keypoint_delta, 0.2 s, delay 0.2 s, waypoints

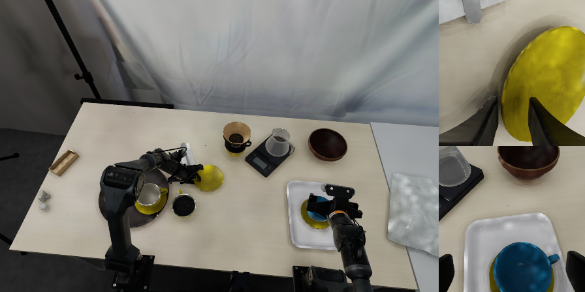R 374 831 346, 14 68 72, 98 0 -19, 99. L -85 1000 502, 53 84 7, 84 -54 11, 26. Camera 1023, 1 83 56, 100 -2 0

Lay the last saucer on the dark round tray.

R499500499496499502505501500 L502503502494505502501499501
